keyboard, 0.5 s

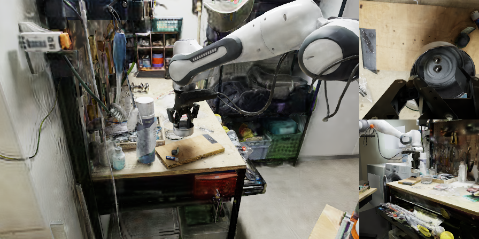R 18 458 862, -1 100 -1, -86 -1 -50, 52. Camera 564, 0 44 90, 100 -1 0

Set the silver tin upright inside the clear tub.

> f1 z37
